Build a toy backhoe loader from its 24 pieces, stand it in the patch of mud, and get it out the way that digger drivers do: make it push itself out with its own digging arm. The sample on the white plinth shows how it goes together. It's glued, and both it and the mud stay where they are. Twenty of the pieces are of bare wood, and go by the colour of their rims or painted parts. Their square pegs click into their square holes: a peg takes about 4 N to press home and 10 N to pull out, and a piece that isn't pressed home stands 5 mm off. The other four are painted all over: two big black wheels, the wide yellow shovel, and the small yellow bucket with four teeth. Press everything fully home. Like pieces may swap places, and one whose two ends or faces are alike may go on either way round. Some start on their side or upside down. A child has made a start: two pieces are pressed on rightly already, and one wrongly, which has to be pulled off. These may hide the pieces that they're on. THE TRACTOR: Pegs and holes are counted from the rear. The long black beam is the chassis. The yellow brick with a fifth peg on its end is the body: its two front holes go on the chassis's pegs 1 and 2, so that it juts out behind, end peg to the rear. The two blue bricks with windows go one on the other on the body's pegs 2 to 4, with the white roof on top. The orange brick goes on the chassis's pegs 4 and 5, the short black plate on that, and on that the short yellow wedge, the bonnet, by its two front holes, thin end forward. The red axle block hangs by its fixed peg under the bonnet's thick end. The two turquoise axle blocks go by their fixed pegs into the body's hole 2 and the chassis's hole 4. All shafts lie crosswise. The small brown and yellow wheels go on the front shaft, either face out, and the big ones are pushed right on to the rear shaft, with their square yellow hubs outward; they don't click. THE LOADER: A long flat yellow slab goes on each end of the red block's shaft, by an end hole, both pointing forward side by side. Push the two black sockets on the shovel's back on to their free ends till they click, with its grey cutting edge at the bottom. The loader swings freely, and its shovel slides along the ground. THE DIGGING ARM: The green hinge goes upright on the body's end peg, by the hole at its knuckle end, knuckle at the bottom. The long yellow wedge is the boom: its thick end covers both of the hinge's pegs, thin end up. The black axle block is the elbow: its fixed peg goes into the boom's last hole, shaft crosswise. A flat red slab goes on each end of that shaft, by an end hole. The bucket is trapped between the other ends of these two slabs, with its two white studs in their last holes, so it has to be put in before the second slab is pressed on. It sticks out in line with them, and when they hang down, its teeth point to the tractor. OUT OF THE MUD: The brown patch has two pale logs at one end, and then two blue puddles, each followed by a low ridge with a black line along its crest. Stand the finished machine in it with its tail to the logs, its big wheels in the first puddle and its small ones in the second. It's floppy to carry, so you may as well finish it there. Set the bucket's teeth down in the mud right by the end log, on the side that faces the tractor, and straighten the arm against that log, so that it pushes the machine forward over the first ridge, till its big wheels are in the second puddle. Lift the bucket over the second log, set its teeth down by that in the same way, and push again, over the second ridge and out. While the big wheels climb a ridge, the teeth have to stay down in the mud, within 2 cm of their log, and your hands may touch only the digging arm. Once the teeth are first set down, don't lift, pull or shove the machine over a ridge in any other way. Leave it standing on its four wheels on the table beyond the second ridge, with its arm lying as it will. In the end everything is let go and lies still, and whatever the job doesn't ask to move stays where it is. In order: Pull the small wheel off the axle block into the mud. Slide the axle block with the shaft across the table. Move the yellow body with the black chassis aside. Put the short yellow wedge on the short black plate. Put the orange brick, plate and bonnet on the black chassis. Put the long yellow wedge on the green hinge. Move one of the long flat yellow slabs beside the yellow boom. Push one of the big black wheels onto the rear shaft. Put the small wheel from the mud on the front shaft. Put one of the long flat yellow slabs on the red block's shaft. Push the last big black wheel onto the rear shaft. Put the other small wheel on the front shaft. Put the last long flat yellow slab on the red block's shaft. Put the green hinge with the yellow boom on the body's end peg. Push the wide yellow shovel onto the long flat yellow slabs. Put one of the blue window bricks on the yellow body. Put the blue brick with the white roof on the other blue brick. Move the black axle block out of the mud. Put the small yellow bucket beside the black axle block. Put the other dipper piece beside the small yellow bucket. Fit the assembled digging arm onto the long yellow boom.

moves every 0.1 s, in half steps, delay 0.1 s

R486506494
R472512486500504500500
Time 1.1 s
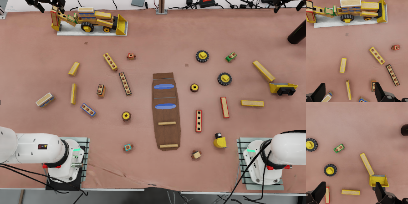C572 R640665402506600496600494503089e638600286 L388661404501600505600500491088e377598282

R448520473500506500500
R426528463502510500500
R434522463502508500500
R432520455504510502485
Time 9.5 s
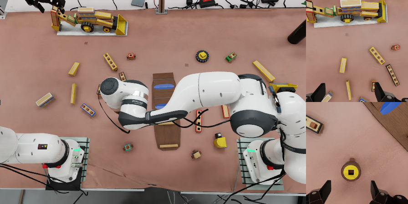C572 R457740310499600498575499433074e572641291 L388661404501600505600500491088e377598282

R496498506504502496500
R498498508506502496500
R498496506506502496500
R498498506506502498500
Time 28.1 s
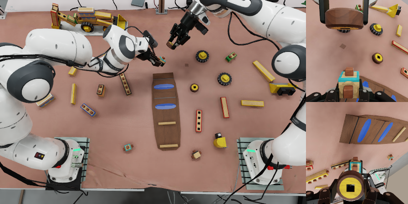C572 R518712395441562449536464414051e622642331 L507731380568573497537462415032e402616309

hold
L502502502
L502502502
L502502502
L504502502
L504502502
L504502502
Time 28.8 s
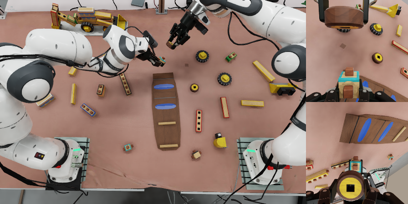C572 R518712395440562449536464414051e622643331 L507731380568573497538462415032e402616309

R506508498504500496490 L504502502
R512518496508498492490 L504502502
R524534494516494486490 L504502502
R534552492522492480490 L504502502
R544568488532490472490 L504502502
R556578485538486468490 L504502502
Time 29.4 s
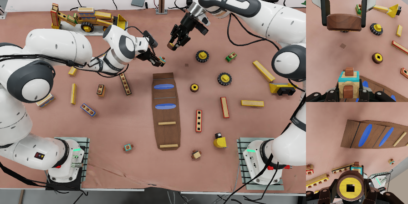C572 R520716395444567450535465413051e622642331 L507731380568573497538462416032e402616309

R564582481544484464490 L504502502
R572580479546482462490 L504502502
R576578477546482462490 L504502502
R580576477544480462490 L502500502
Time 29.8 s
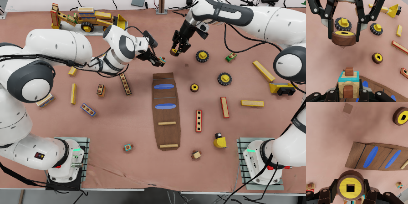C572 R526729394459582461536475410051e620636327 L507731380568573497538462416032e402616309

R584576477544480464490 L502500504
R584574479544480464490 L502500504
R584572479544482464490
R584570479544482464490
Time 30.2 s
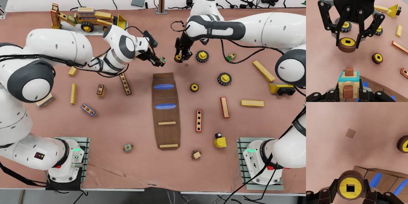C572 R533742392477594475540486410051e617630322 L507731380568573497538462416032e402617309

R578564479540486466490
R570556481536488470490
R560540485528490476490
R550530491522492484490
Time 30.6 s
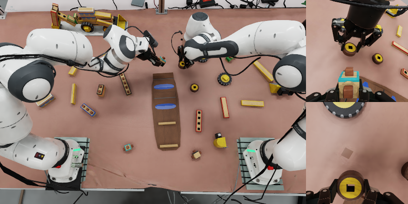C572 R540753390492599489545494411051e613627318 L507732380568573497538462416032e402617310

R542520496516496490490
R538516500512496492490
R534512502510498494490
R528506502510498494490
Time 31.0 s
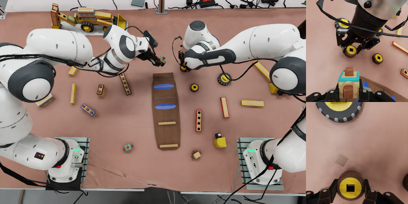C572 R543760388498600496547497412051e611626317 L507732380568573497538462416032e402617310

R524506504510498496490
R520510504508498496490
R520512504508498498490
R518512504506498498490
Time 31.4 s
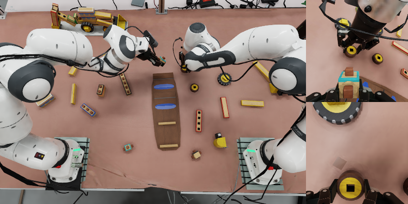C572 R544761388499600497548498412051e610627317 L507732380568573497538462416032e402617310

R518512506506498498490
R518512506506498498490
R516508508508498498490
R516504508508498498490
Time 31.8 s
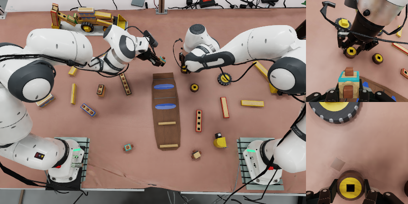C572 R545763387499600497548498412051e610627317 L507732380568573497538462416032e402617310

R516500508506498498490
R516498506506498498490
R516498506506498498490
R514498504506500498490
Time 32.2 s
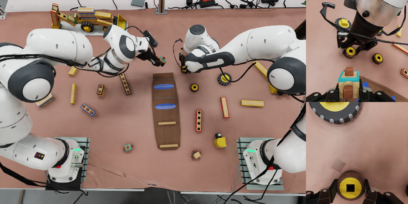C572 R545764388499600498548498412051e610628317 L507732380568573497538462416032e402617310

R512496500
R508492496
R508492496
R506492496
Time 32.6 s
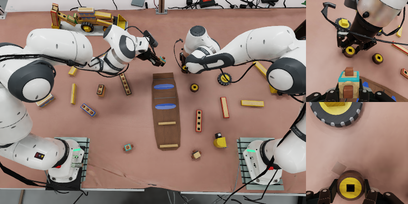C572 R546765389499600500548500412051e610627317 L507732380568573497538462416032e402617310

R506492498
R502492498
R502494498
hold
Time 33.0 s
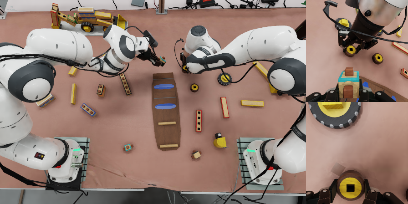C572 R547764388500600500548500412051e610627316 L507732380568573497538462416032e402617310

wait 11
R498506502
R498510502
R498512502
R498514502
R498514502
R498512502
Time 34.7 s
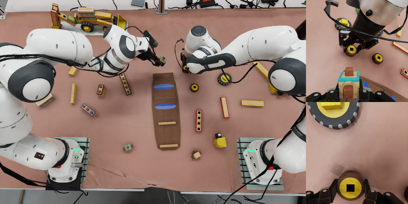C572 R547764388500600500548500412051e610626316 L507732380568573497538462416032e402617310

R496508502500498500514
R496504504500498500512
R496504504500498500512
R496502504500498500507
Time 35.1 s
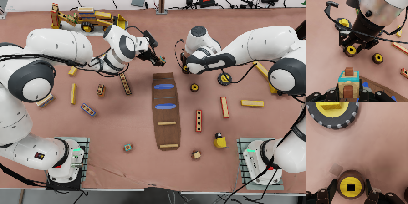C572 R547764388500600500548500412060e610626316 L507732380568573497538462416032e402617310

R496494504
R496486504
R496464504
R496444504
R498430500
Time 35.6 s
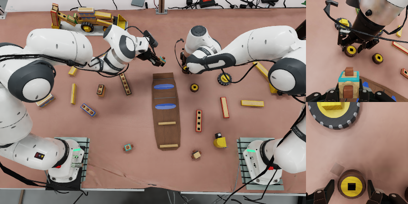C572 R547763388500600500548500412064e610626316 L507732380568573497538462416032e402617310

R500424496
R500424492
R502430490
R526430494494496502500
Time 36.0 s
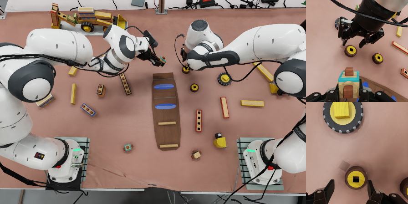C572 R547753390501600502548502412064e612622313 L507732380568573497538462416032e402617310

R552430499494494502500
R576440503492492504526
R590450501492490504526
R594458499492488504525
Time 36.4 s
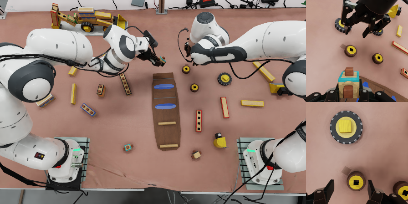C572 R554745393502600503549502413071e615617309 L507732380568573497538462416032e402617310

R570470491492490504512
R566472487492490504500
R566472487492488506500
R576468489492486506500
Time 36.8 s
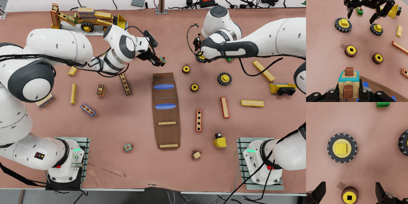C572 R567741396502600503553501415089e621614307 L507732380568573497538462416032e402617310

R564470489494490506500
R568468487494490506500
R570466485494488506500
R578464485494486506500
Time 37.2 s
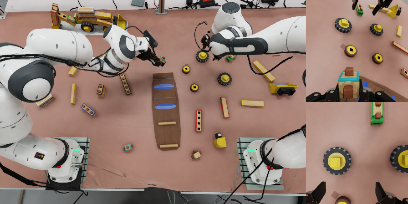C572 R577739397502600502556501417089e624611305 L507732380568573497538462416032e402617310

R564468485494490504500
R568468483494490504500
R570468481494488506500
R578466479494486506500
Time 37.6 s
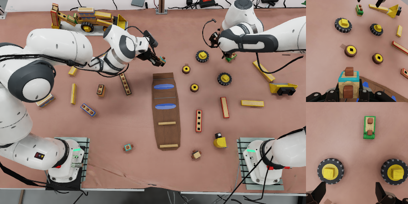C572 R588735398503600502559500419089e628609302 L507732380568573497538462416032e402617310

R566470481494490506500
R568466479496490506500
R570466475496488506500
R576464473496486506500
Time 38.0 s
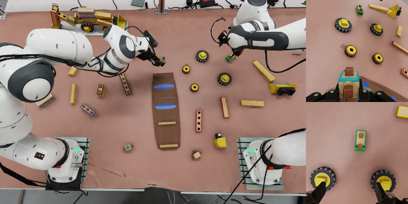C572 R600732398503600502563500422089e632606299 L507732380568573497538462416032e402617310

R562468475496488506500
R564466473496490506500
R566466469496488506500
R574464467496486506500
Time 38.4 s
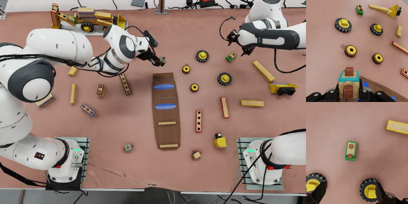C572 R613729397503600502567499425089e635603294 L507732380568573497538462416032e402617310

R560468471496488508500
R562466469496490508500
R562464465496488508500
R570462463496486506500
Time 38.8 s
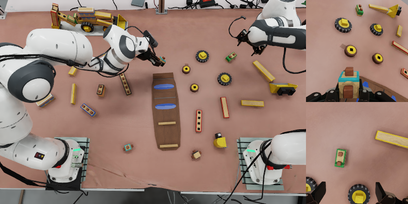C572 R624725395503600501570499429089e637601290 L507732380568573497538462416032e402617310

R554468467498488506500
R556466463498488508500
R558466459498488508500
R566462455498486508500
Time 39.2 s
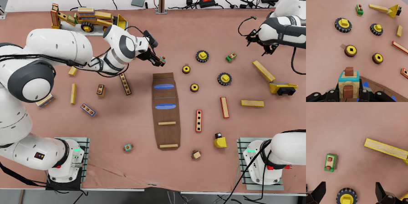C572 R635722392503600501573498432089e638600285 L507732380568573497538462416032e402617310

R552466461498488508500
R552466459498488508500
R554464455498488508500
R560462451498486508500
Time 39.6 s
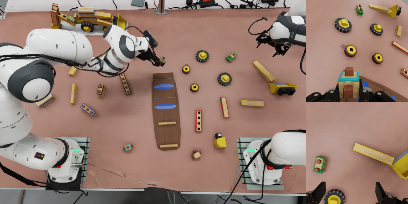C572 R645719388504600500576497435089e640598280 L507732380568573497538462416032e402617310

R546466458500488508500
R546466454500488510500
R549464448500486510500
R557462443500484510500
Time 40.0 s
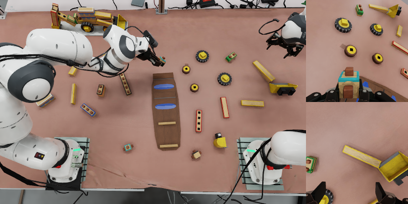C572 R657715382504600500579497439089e641597274 L507732380568573497538462416032e402617310

R542466452500488508500
R542464450500488508500
R543462446500486508500
R551460441500484508500
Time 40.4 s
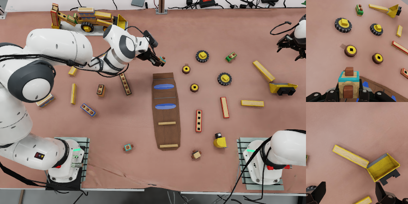C572 R666711376503600499582497443089e641596269 L507732380568573497538462416032e402617310

R541466448502486508500
R541464444502486506500
R539464442502486506500
R539464442500484506500
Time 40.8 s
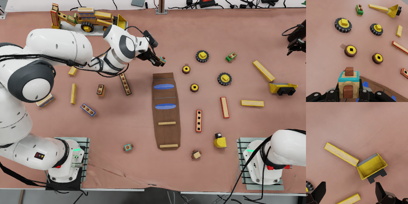C572 R675707369502600499585498447089e641596263 L507732380568573497538462416032e402617310

R528470454500486504500
R524472458502488504500
R520476462502488502500
R520478464500488502500
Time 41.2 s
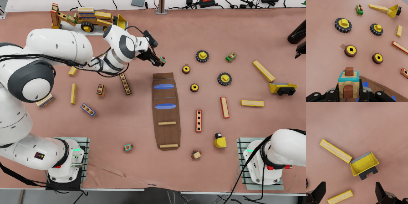C572 R680704363501600500587499450089e641595258 L507732380568573497538462416032e402617310

R518478466500490502500
R514482472500490502500
R512482476500490502500
R510484476500490500500
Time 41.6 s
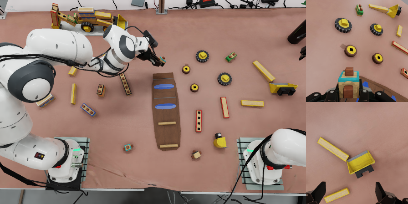C572 R683703360500600500587500451089e640596255 L507732380568573497538462416032e402617310

R510482476500490500500
R510482476500492500500
R510482476500492502500
R510482476500492502500
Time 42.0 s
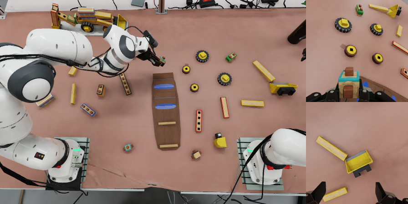C572 R685702359500600500588500452089e640596254 L507732380568573497538462416032e402617310

R508484480500492500500
R504486484500492500500
R500488486500492500500
R500488486500492500500
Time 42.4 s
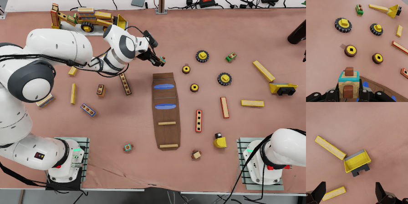C572 R686701357500600500588500453089e640596253 L507732380568573497538462416032e402617310

R500488488500492502500
R500488488500492502500
R500488490500494502500
R498490494
R498496498
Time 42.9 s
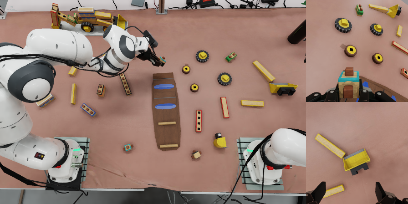C572 R686700356500600500589500455089e640596252 L507732380568573497538462416032e402617310

R496500500
R496502502
R498504502
R498502504
R498502504
R498502504
R498502504
R498502504
R498502504
R498502504
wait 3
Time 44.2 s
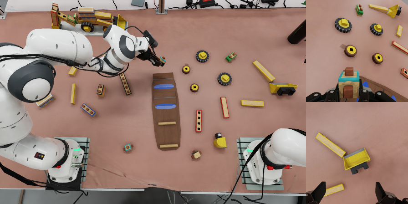C572 R686700356500600500590500456089e639596251 L507732380568573497538462416032e402617310

hold
hold
R486502506500502502500
R470502510502506504500
R442502513504510506500
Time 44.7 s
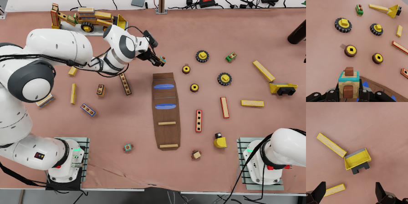C572 R685700356499600500590501456089e639596251 L507732380568573497538462416032e402617310

R422502517504514508500
R432502513504514506500
R426500513506514508465
R418498513508516510465
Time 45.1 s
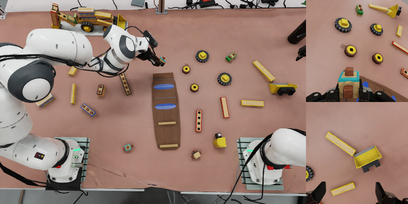C572 R675701359494600501588506452089e638596251 L507732380568573497538462416032e402617310

R408496515510518510466
R428492509508516506483
R424492507508516506500
R418490509508518508500
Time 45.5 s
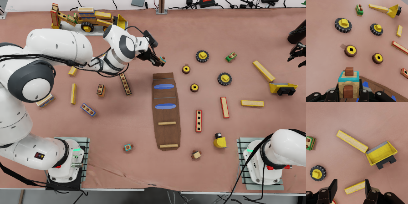C572 R665702361489599503584511447054e638596251 L507732380568573497538462416032e402617310

R406492511508520512500
R428492507506516508500
R426494507506516508500
R420494509506518510500
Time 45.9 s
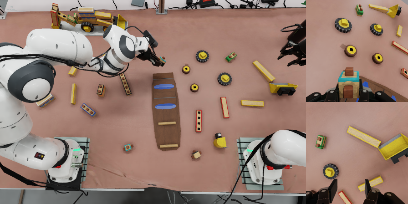C572 R652702364483598506579517441054e637596250 L507732380568573497538462416032e402617310

R408494511506520512500
R428492507504516508500
R426492507504516508500
R422492509504518512500
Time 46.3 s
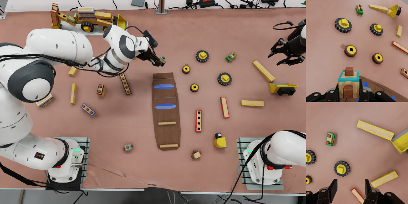C572 R641702366478597508574522436054e637596250 L507732380568573497538462416032e402617310

R410492511502520514500
R430494507502516510500
R428496509500516510500
R422498513500518512500
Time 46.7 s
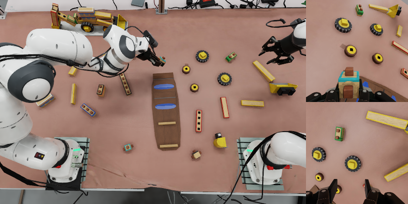C572 R631702368472596509568526432054e636596249 L507732380568573497538462416032e402617310

R410500517498520514500
R430502513498516510500
R428504515498516510500
R422504519496516512500
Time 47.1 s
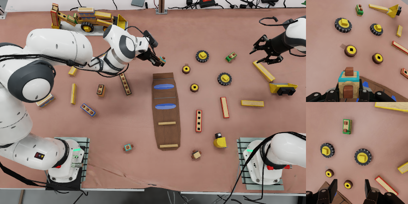C572 R618701369466593511561531427054e636596250 L507732380568573497538462416032e402617310

R410504523496518514500
R430502519496516510500
R426502521494516510500
R420498525492518514500
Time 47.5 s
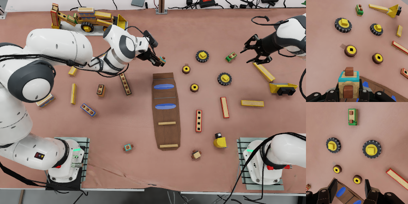C572 R607702371461591511554533423054e636596252 L507732380568573497538462416032e402617310

R408496529492518516500
R428498527494514512500
R426500527492514512500
R420500529490518514500
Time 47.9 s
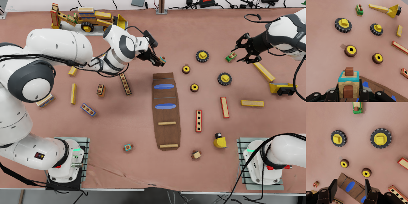C572 R596702373455589511547534418054e635596256 L507732380568573497538462416032e402617310

R406498531490520516500
R426498525492516510500
R422500525490514510500
R418498527488516512500
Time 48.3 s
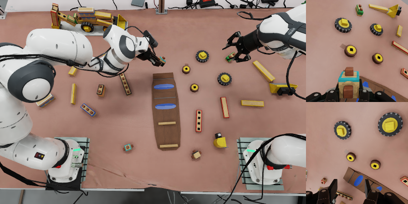C572 R585703375450586511538533414054e634596261 L507732380568573497538462416032e402617310

R406498531486518516500
R426500527490514512500
R422502527488516512500
R416502527486518512500
